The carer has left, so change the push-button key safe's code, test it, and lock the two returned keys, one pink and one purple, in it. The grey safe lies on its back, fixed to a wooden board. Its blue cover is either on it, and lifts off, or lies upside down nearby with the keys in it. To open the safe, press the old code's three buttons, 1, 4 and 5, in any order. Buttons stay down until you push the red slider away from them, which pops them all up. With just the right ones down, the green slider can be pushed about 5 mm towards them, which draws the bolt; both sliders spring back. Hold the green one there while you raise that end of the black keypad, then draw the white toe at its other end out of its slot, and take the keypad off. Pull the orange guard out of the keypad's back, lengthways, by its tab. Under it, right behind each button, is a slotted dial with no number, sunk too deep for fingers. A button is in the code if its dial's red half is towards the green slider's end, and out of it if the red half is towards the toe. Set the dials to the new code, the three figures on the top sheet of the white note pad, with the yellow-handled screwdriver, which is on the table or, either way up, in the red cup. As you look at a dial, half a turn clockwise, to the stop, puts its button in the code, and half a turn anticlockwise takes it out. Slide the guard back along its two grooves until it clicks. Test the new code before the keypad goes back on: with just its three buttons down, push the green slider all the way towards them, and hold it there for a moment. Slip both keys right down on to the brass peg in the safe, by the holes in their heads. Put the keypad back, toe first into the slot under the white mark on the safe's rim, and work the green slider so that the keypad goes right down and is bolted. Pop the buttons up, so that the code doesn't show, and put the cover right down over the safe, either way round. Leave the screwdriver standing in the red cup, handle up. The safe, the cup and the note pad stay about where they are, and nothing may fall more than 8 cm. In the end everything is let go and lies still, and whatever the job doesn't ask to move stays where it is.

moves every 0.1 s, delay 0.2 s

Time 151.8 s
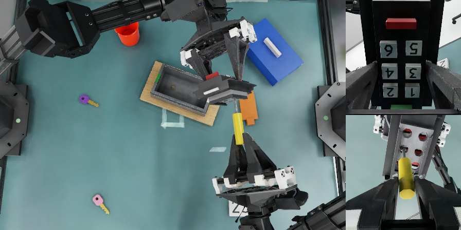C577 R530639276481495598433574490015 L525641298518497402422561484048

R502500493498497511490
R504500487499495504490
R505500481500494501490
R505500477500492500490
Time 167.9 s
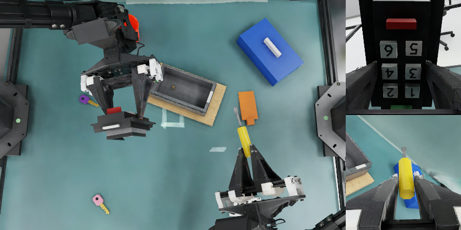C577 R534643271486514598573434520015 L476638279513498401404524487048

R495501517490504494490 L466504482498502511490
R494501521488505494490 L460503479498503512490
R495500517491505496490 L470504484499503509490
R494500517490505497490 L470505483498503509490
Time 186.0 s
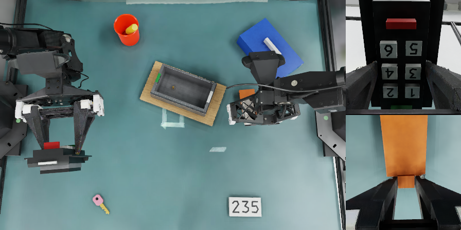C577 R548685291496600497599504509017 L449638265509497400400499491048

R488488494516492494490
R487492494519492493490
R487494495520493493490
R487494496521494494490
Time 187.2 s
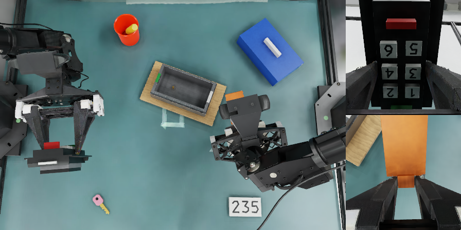C577 R538677286502580560596482520017 L450638265509497400400499491048

R494495499511498502490 L526500513
R494495498510498503490 L527500515499498499490
R494495499512498504490 L533500519499497499490
R493494497514497505490 L538500522499497500490
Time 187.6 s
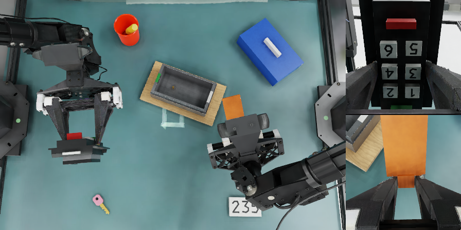C577 R536676286499570571596482519017 L459639269510497401400499490048

R495495497510497503490 L527499516
R494495498510497503490 L527498517500498499490
R494495499511498505490 L532498519500497499490
R493494498513497506490 L538499522499497499490
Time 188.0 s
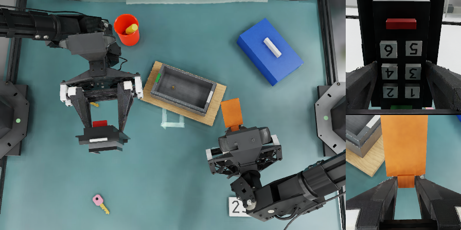C577 R534675285495562579596483520017 L469640274512496401401498488048

R495495497510497504490 L527498516
R495495497510497504490 L527498517500497499490
R494494498511497506490 L532497519500497499490
R494494498513497507490 L538497522500497498490
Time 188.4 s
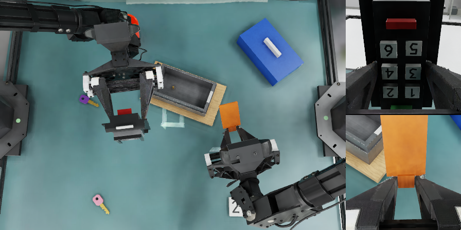C577 R533674284490551585597485521017 L479640279514494401401498487048

R495495498509498505490 L527496517500497498490
R495494497509497505490 L527496518500497498490
R494493497511497506490 L532495520500497498490
R494494497513496507490 L538496523500497498490
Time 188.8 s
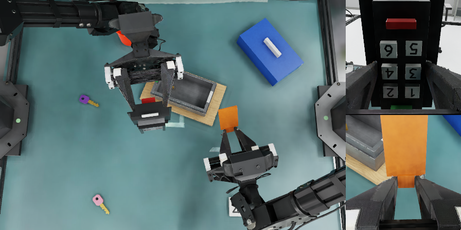C577 R531673284485541590597489521017 L489641285516494401401498485048

R496495497509497505490 L526494518500497498490
R495494497510496506490 L527493516500497498490
R494493496512496508490 L533492517500498497490
R494493496512496508490 L534493517500498497490
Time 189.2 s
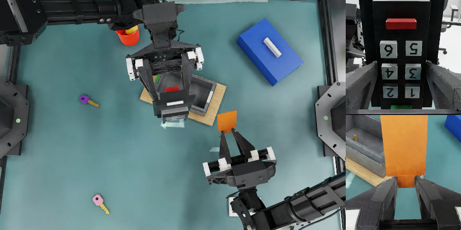C577 R529672283479528594597493524017 L500642290518493402402497482048

R494492496513495509490 L535492514500498497490
R493492496514494510490 L537490511501498497490
R494493497511495508490 L529490507501499497490
R496495502508498505490 L526489504501499497490
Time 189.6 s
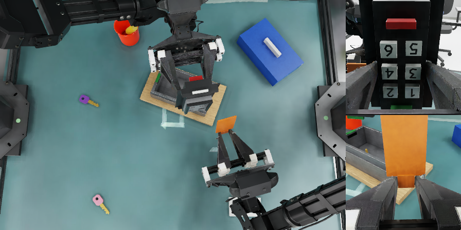C577 R527671282472511595596499528017 L513644296520492402402496481048

R497495506505500504490 L525488502501499497490
R498495509504501504490 L524487502501499497490
R498496510504502503490 L520486502501499497490
R500497507503502502490 L513486501501499497490
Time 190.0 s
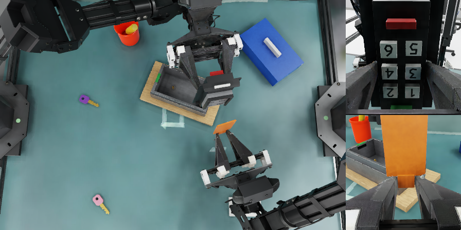C577 R525670283469504595595502531017 L521644298520492402402496480048

R500497508502502501490 L507485501501499496490
R500497509502503501490 L503485499501500496490
R500497511501504501490 L502485499501499497490
R500497512501504501490 L502484499501499497490
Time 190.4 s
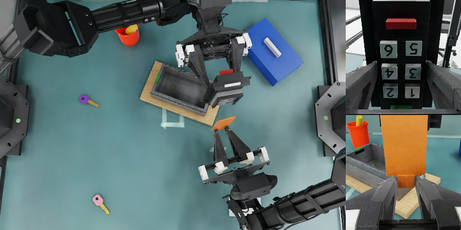C577 R525670285471502596596502529017 L524645298520492402402496480048

R499496511501503501490 L502485499501499497490
R499496510501503501490 L501486499
R500497508 L500487499
R500497505 L500488500
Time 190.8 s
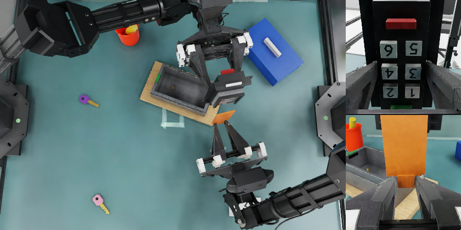C577 R525670288475501597597502525017 L524644298520492402402497480048

R500497503 L500490500
R500497501 L499493500
R500497502 L499497500
R501497502
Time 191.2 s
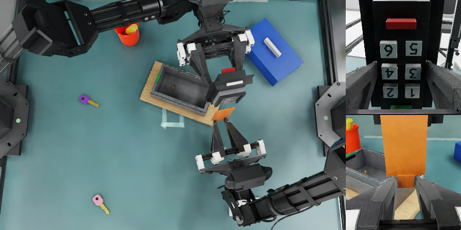C577 R525670289476501597597502524017 L524642298520492402402498480048

R501497501
R501498501
R501498501
hold
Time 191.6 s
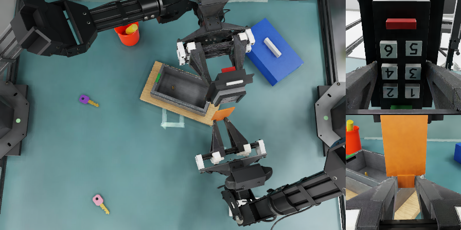C577 R525670289476501597597502524017 L524641298520492402402499480048

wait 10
R500500502500501500490
R499500504
R500500507500502500490
R499500508500503500490
R499500507
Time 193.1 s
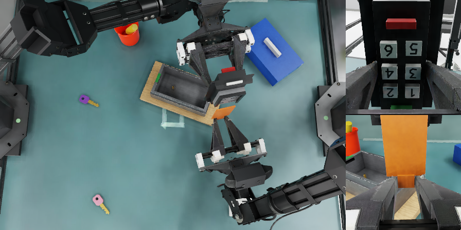C577 R525670291477500597597502523017 L524641298520492402402499480048

R499500507500502500490
R499500504
R499500502
hold
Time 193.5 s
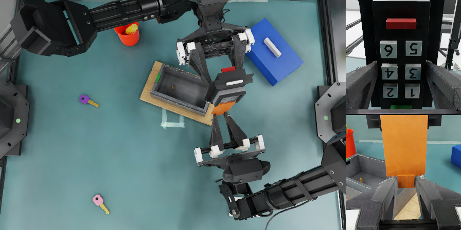C577 R525669293480500598598502520017 L524641298521492402402499479048

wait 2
R499498501
R500496501
R500494501
R500493501
R500494501
R500494501
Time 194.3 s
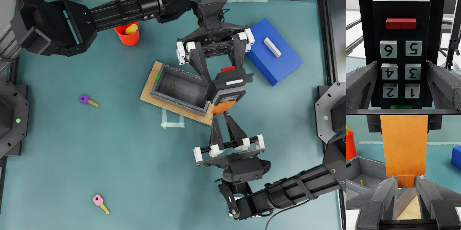C577 R525668293480500598598503520017 L524641298521492402402499479048

R501496501
R501497501
hold
hold
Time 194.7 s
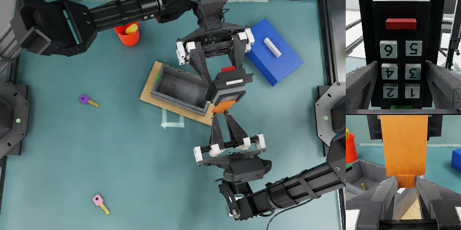C577 R525666293480500598598503520017 L524641298521492402402499479048

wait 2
R501497501501500500490
R501494501502501500490
R501490501
R501488501
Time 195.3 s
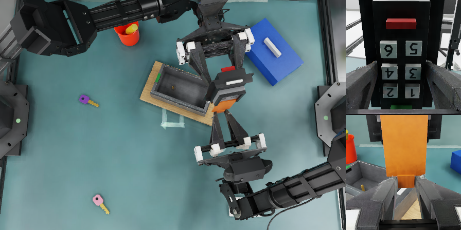C577 R525666293480500598598503520017 L524641298521492402402499479048

R500485500
R500484500
R500484499
R501484499
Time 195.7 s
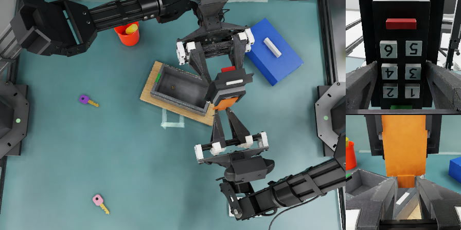C577 R525660294481499598598502519017 L524641298521492402402499479048

R500485499
R500487499
R500489499
R501490499
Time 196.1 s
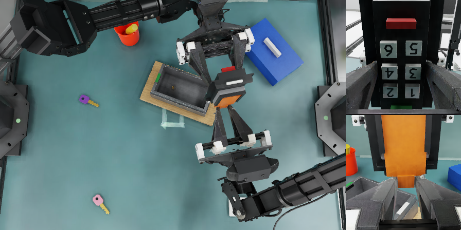C577 R525655294481499598598502519017 L524641298521492402402499479048

R500491499
R500491499
R500494499
R500497499
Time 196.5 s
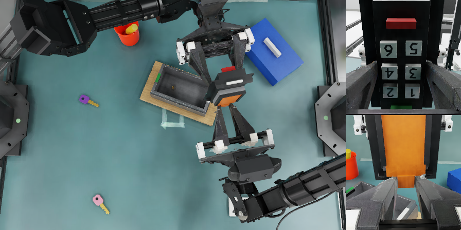C577 R525653294481499598598502519017 L524641298521492402402499479048

R500497499
R500497499
R500497499
R500498499
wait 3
R500500499501500501528 L500502499
R500502499501500501528 L500502499
R499503500500500501540
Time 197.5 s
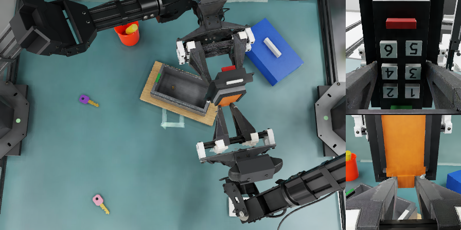C577 R525652294481498598598502519022 L524640298521492402402499479048

R498504500500499500526 L501502500
R498503500500499500514 L502502500
R498505500 L501499502
R499506500 L501499505
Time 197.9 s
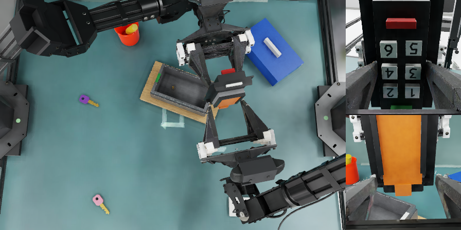C577 R526651293481497598598503519064 L524641297519493402402499481048

R499506500 L500499505
R499506499 L500499505
R500502497 L500500504
R500499496500499498500 L500499504
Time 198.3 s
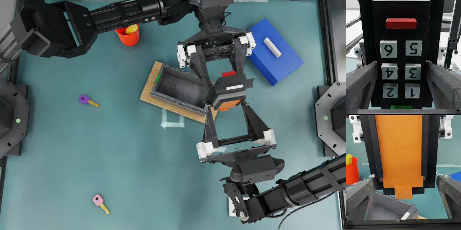C577 R525651294481498598598503519065 L524641296519493402402499481048

R500493497 L500501504
R500488498 L500501503
R499481501
R498476505
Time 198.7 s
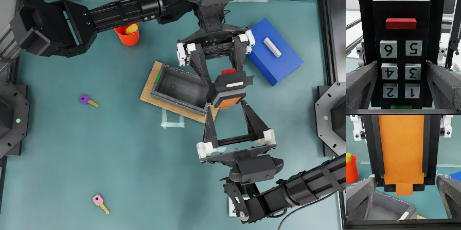C577 R525650294481498598598502519065 L524641298520493402402499480048

R498473508
R499473510
R500482508
R500491504
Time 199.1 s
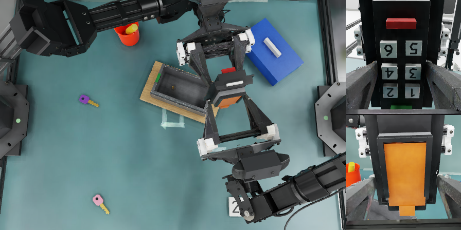C577 R525643295480498598598502520065 L524641298520493402402499480048

R500497500
hold
hold
R500500498500499499500
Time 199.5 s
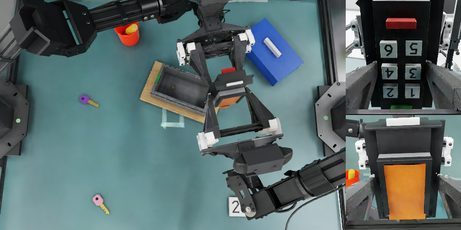C577 R525640297480498598598502520065 L524641298520493402402499480048

R501500497
R501500497
R500501498
R500501498
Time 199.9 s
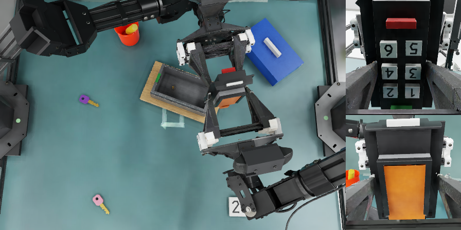C577 R525639296480498598598502520065 L524641298520493402402499480048

R501500498
R500501498
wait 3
R500500500499500500460
R500500500499500500460
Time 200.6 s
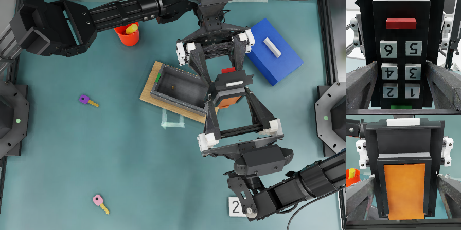C577 R525640296480498598598502520065 L524641298520492402402499480048

R500500500500500500460
R501500500500500500460
R501500500500500500460
R500500499500500500460
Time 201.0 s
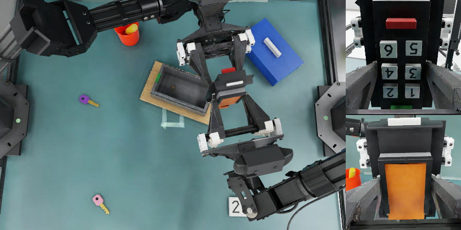C577 R525640296479499598598502521048 L524641298520492402402499480048

hold
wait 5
L500500500500500500514
L500500500500500500511
L500500500500500500510
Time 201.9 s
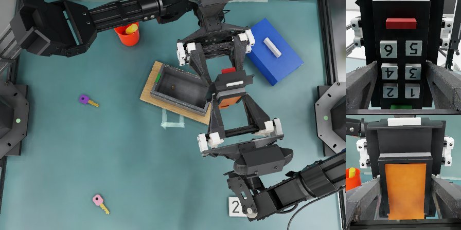C577 R525640296479499598598501521048 L524641298520492402402499480048

hold
R499499501
R499499501
R499499501
R500499502
L499499509499499500500
L498499516499498500500
L497499520
L497499520499497500500
